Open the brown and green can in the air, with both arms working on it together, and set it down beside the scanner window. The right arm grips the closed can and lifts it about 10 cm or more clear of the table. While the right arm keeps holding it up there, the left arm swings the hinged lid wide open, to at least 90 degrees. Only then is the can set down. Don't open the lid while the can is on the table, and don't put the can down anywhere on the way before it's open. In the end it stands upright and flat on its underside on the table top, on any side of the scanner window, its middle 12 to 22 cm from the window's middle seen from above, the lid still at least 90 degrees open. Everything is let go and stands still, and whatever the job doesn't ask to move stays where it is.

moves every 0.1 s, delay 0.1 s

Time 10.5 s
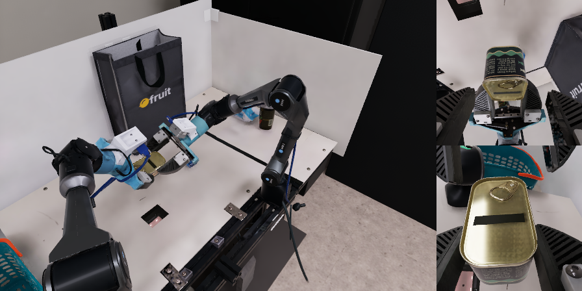C541 R450653402427534441432469566052 L448645396526573563434466567080

R496495503 L504496503
R497496502 L504496503
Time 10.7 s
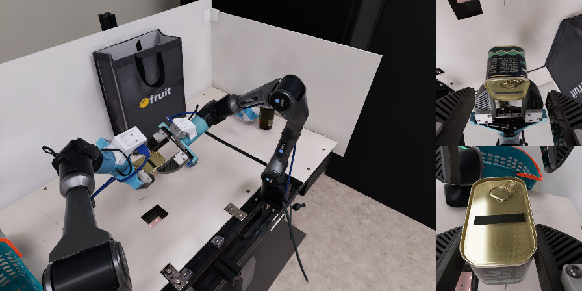C541 R450653402427534441432469567052 L448645396526573563433466566080

R497497501 L504497503
R498498501 L503499502
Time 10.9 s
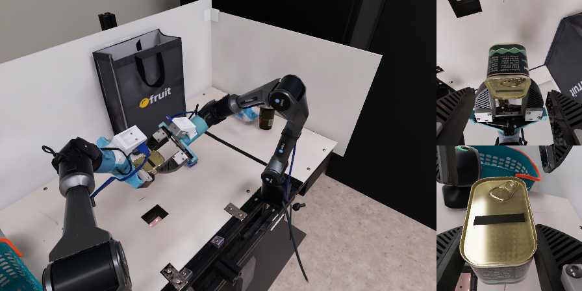C541 R450652403426533441433469567052 L448644397527572564433466566080

L502500501
hold
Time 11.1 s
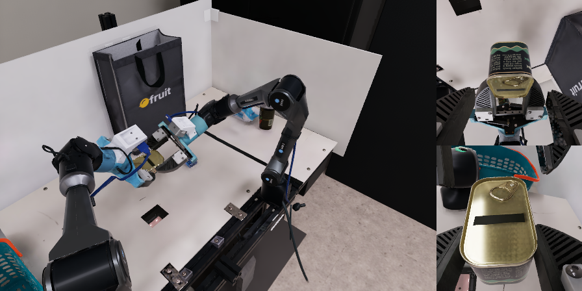C541 R449652403426533442433469568052 L448644397527572564433467567080

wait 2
L499502502499501500500
L499505503497501499500
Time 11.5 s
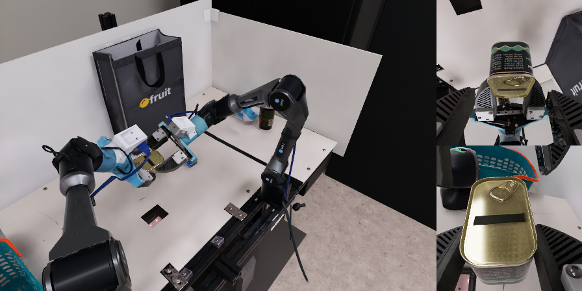C541 R449652403426533442433469568052 L449644397528572563433467567080

L498507504496501499489
L498507503495501499489
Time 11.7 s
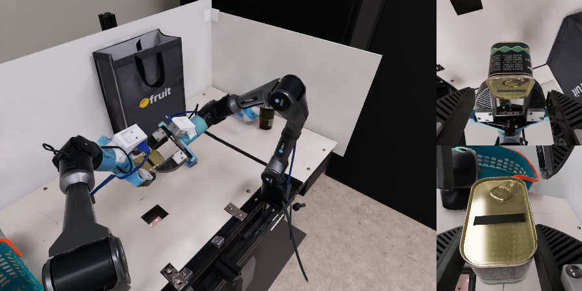C541 R449652403426533442433469568052 L449645398529573562434469568076

L498506501496500499486
L498505500497500499492
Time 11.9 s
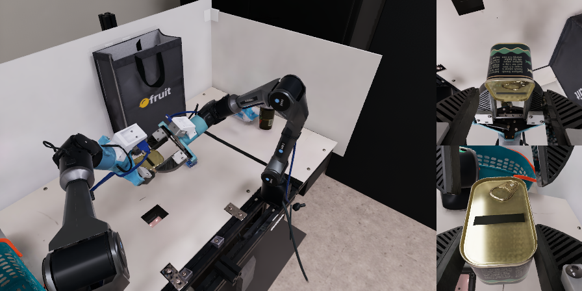C541 R449652403426533442433469568052 L449646398530574560434471569066

L498504499
L498502499
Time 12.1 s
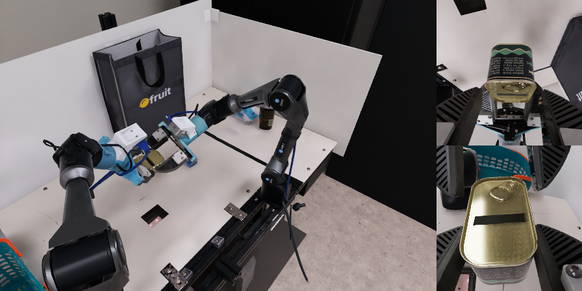C541 R449652403426533442433469568052 L449646398531574559434472570063

L497501499
L497501499
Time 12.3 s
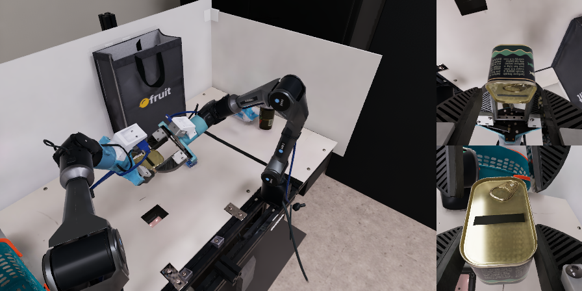C541 R449652403426533442433469568052 L449646398531575559434473570063

L497501499
L497501499
L497501499
L498501499
L498501499
hold
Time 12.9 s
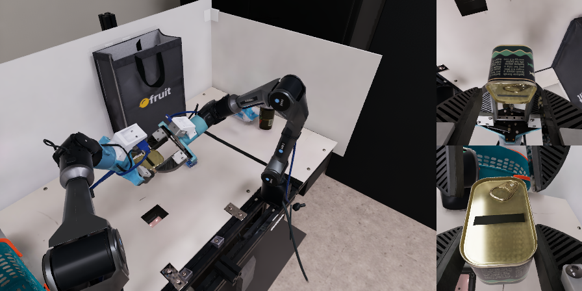C541 R449652403426533442433469568052 L449646398531575559434473570063

hold
hold
L500500500500500501470
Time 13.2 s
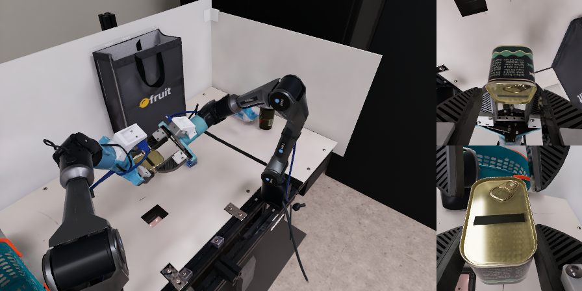C541 R449652403426533442433469568052 L449646398531575559434473570063

L500500500500500501470
L500500500500500500483
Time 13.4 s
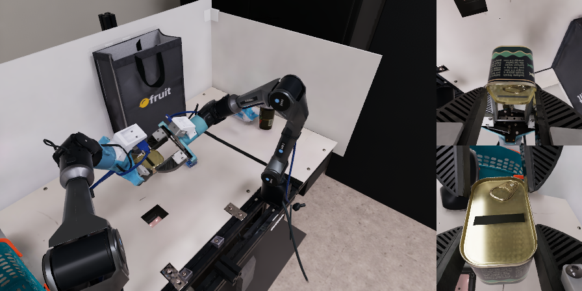C541 R449652403426533441433469568052 L448647398530575559434472570045

L500500500500500500489
L500500500500500500489
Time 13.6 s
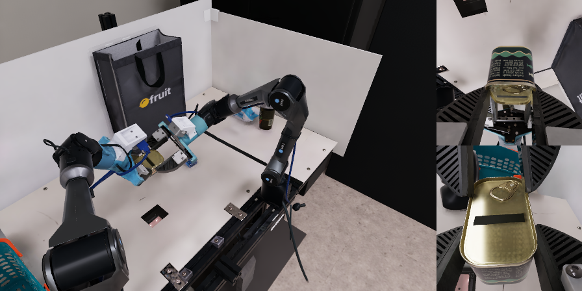C541 R449652403426532441433469568052 L448646398530575559434472570045

L500500500500500500489
L502493499
L504486498
L506480497
L509475497
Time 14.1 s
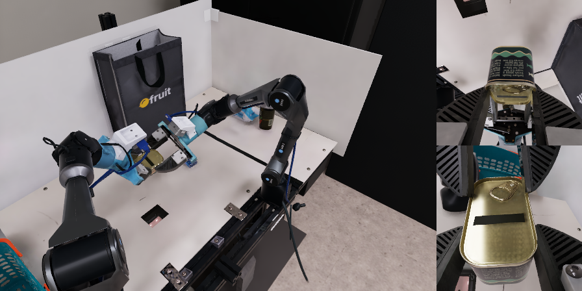C541 R449651402426531441433469568052 L448645398530576558434473570045

R501504502 L510476498
R501506503 L511477499
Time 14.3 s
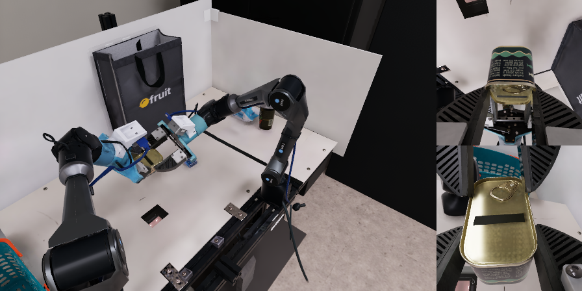C541 R449649402426529440433470568052 L448643397529577557434473570045

R501508504503501499490 L510481500503501498490
R501509504503501499490 L509483501504501498490
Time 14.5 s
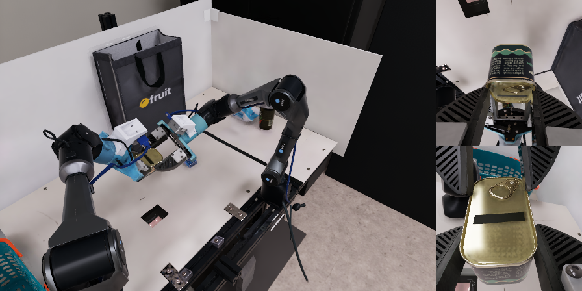C541 R449649402426529440433470568052 L449643397528578556434474570045

R501508503503501499490 L509484501504501498490
R501507502 L509485501504501498490
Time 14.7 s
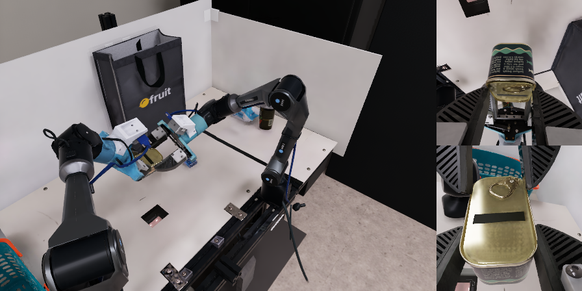C541 R449649402426529440433470568052 L449642397528578556434474570045

R501507502 L508485501504501498490
R501505502 L508485501504501498490
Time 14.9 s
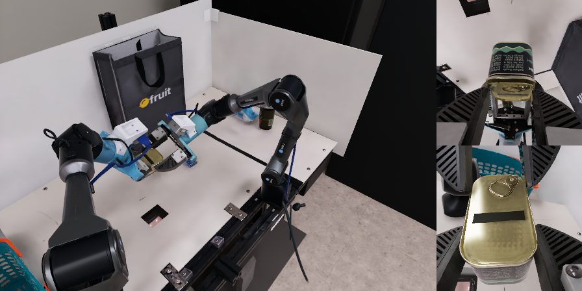C541 R449650402426530440433469568052 L449642397529578556434474570045

R501504502 L505490501504500498518
R501503501 L502497502504500499518
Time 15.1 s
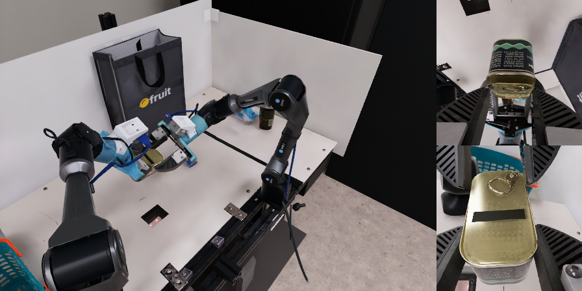C541 R449651402425532441433468567052 L450641397530576557434474570049

L497509502503500499512
R499487493495498502490 L490525504
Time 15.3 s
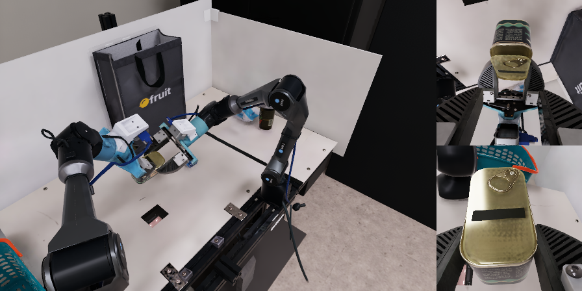C541 R450656405425537445434467567052 L452638397532574560433472569061

R498483492494498503490 L488529503
R498484493495498503490 L489526503
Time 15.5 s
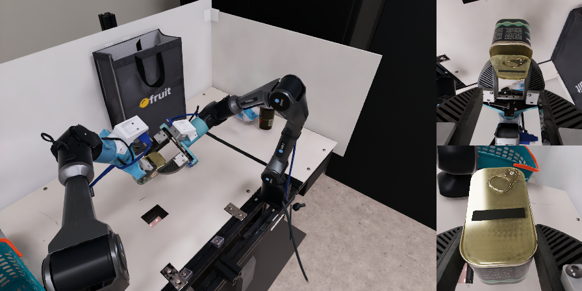C541 R450655404426536444433467567052 L451641397532573560434472569061

R498487495496499502490 L491521503
R498491497497499501490 L492518502
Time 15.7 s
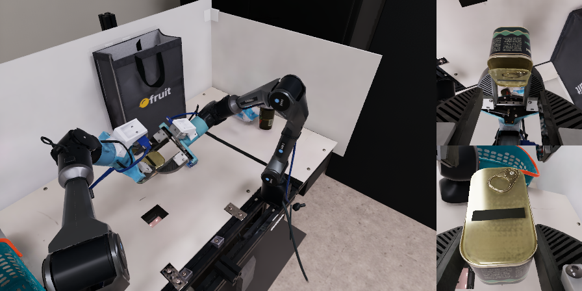C541 R449653403426534442433468567052 L451642398532573561434471569061

R499496498 L493516502
R500498499 L493517501497499501500
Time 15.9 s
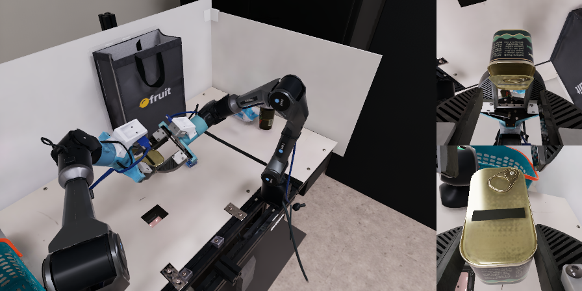C541 R449652403426533442433468567052 L450641398532573561434471569061

L493517501497499501500
L493517501497499501500
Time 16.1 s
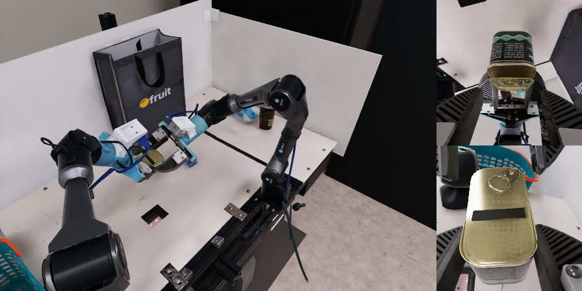C541 R449652403426533442433469567052 L450642398532573561434471569061

L494514501
L496509501
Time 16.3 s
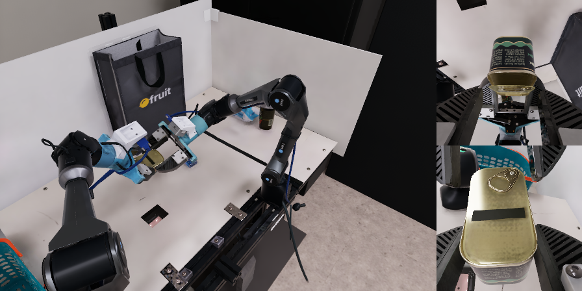C541 R449652403426533442433469568052 L449644398532574560433472569061

L498505500
L499502500
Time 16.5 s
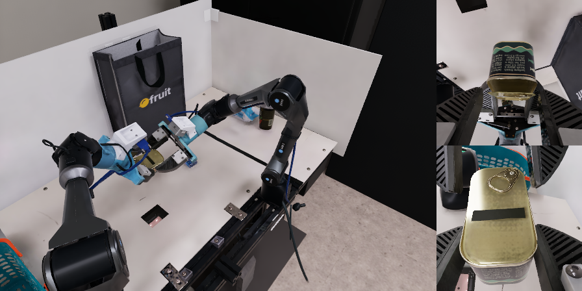C541 R449652403426533442433469568052 L449645398531574560433472569061

hold
hold
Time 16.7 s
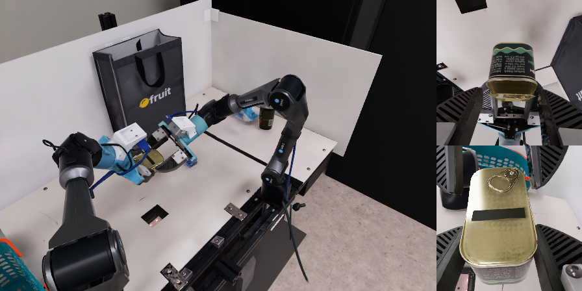C541 R449652403426533442433469568052 L449645398531574560433472569061

hold
hold
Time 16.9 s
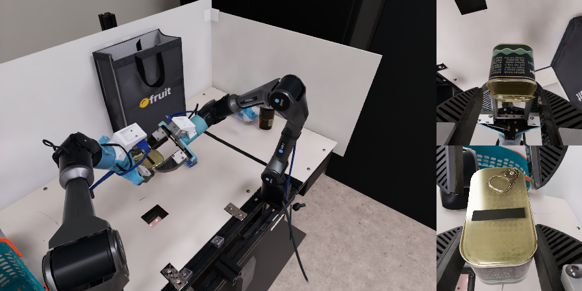C541 R449652403426533442433469568052 L449646398531574559433472569061

hold
L500500500500500500479
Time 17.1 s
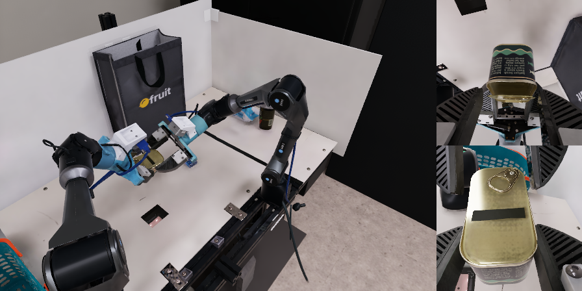C541 R449652403426533442433469568052 L449646398531574559433472569061

L500500500500500500479
L500499500500500500488
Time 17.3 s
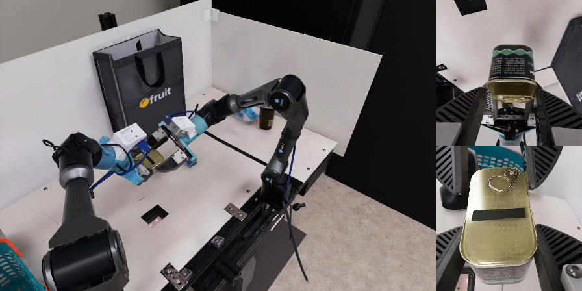C541 R449652403426533441433469567052 L449646398531574560433472569047

L500500499500500500494
L500500500500500500494
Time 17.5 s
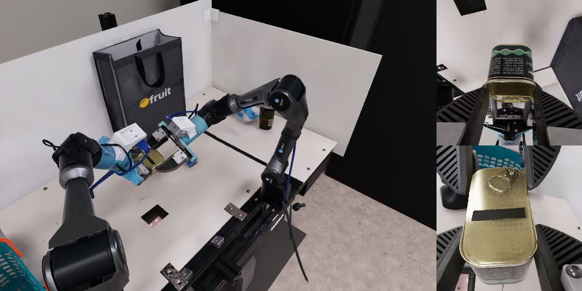C541 R449652403426533441433469567052 L449646398531574560433472569047

L500500500500500500494
L502496499500500500504
L503492499
L505486498
L508480498
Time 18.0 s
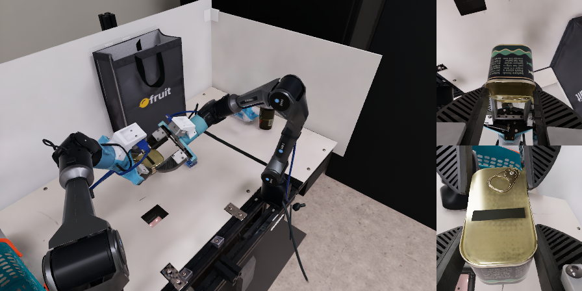C541 R449651403426532441433469567052 L448645398530575559433472569047

L511476499
R500504501 L514473500
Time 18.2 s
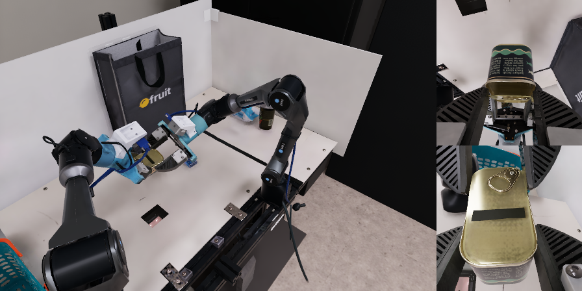C541 R449650402426531440433469567052 L449644398529576558433473569047

R500506502 L518470503
R500507502 L521468504503502498500
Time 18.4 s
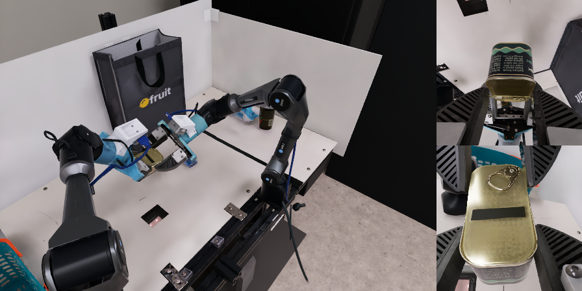C541 R449650402426530440433469568052 L449642398528577557433473569047

R500507503 L524467507504502498500
R500506502 L527468509504502498490
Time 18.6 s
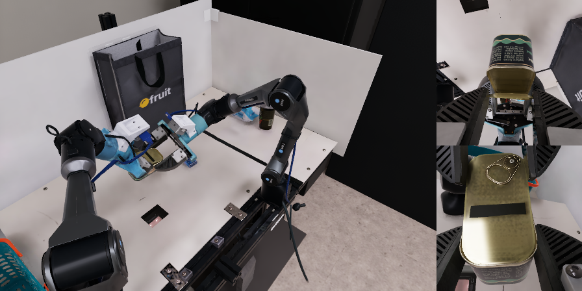C541 R449650403425531441433469568052 L451639398527578557433473569047

R501506501 L529470511505502498490
R501505500 L530472513505502497504
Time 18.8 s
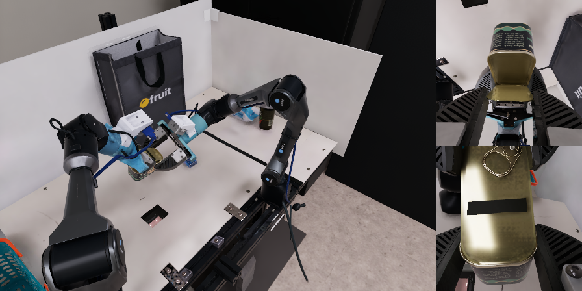C541 R449650403425531442434469568052 L453637400526578557433473569047

R501503500 L532474515505503497500
L533475516505503497490
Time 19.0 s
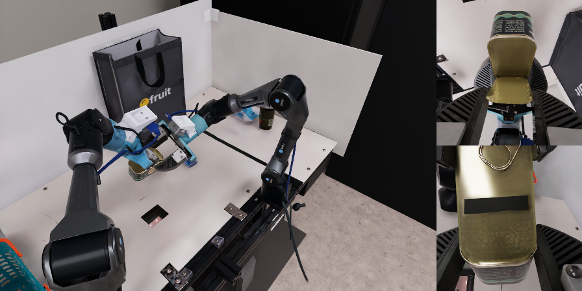C541 R449651404425532442434469568052 L455635402526578557433473569047

R501500498 L533477517505503497490
R501499497 L533480518505503496504
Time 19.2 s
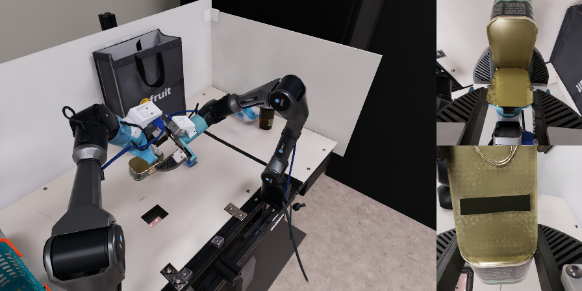C541 R449652404425533443434469569052 L458634404526578557433472569047

R501498497 L533483519505503496500
R500497497 L533485521505502496490
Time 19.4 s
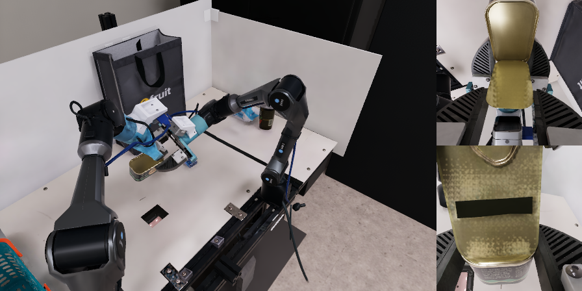C541 R449653404425533443434469568052 L461633406526578556433473569047

R500496497 L529487519505502497490
R500495497 L526488518505502497490
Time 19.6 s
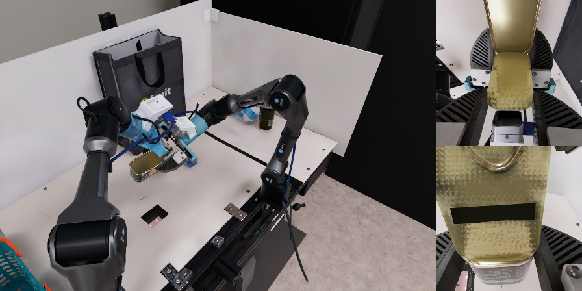C541 R449653404425534443434469568052 L464633408526578556433473569047

R500494497 L521488514505502497504
R500495497 L518489511505503497500
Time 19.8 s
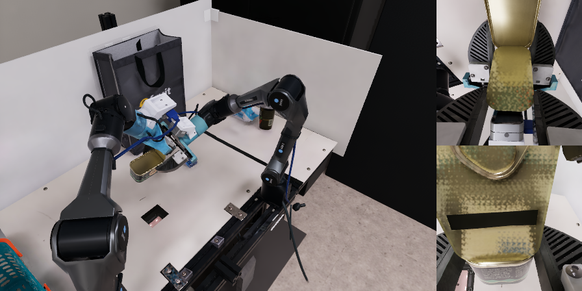C541 R449653404425534443434469568052 L465633410526578556433473569047

R500495497 L516489508505503497500
R500495498 L514489507505502497500
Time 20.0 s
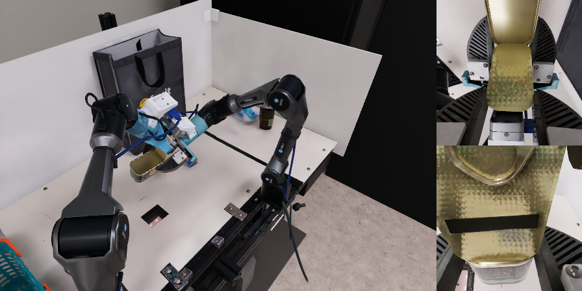C541 R449653404425534443433469568052 L466633410527578556433473569047

R500496498 L514489507505502497500
R500496498 L514489507505502497500
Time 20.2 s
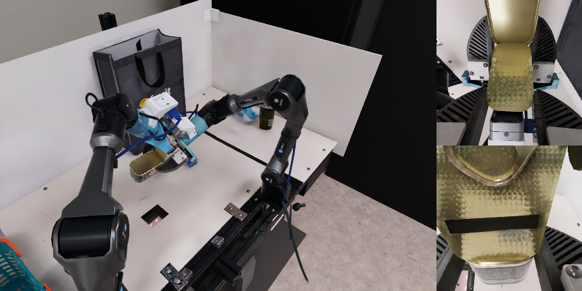C541 R449653404426534442433469568052 L466633410527578556433473569047

R499496498 L512490506505502498500
R499497500 L510491505504502498490
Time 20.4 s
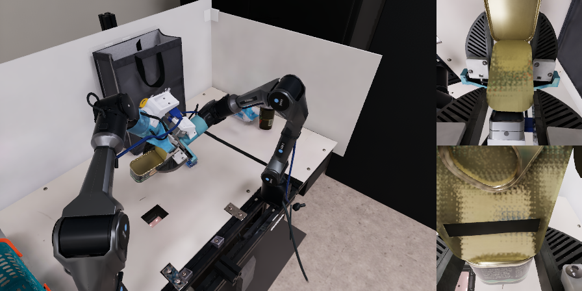C541 R449652403426533442433469568052 L467632411528577557433473569047

L507492503503502499490
L504494501502501499504
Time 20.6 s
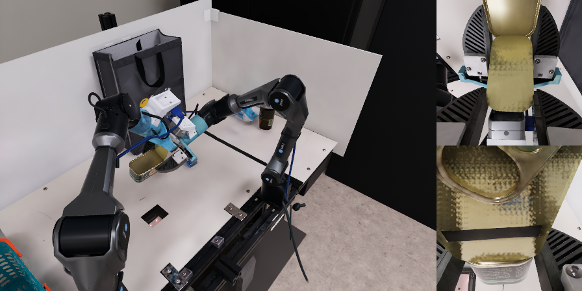C541 R449652403426532441433469567052 L468632412528577558433473569047

R499502502 L503495500
R500502502 L503496500
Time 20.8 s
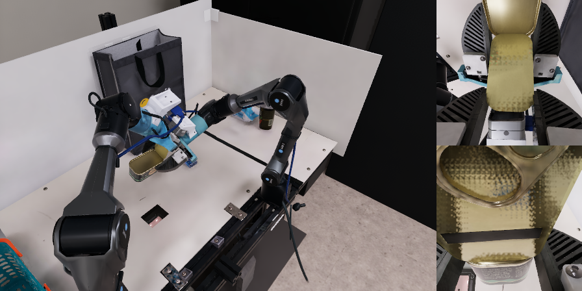C541 R449651403426532441433469567052 L468631412529576558433472569047

R500503502 L502497500
R500503502 L502497499
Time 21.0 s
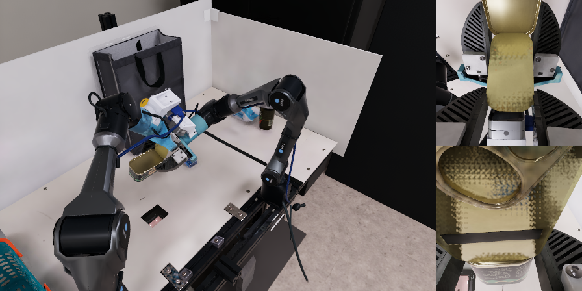C541 R449651403426532441433469567052 L469631412529576558433472569047

R499503502 L501497499
R499503502 L501498499
R500503502 L501498499
R500503502 L501498499
R500503502 L501498499
R500502502 L501498499
R500502501 L501498499
R500502501
R500502501
R500502501
R500502501
R499502501
R499502501
R500502501 L499498498501500500524
R500502501 L497498496501500500524
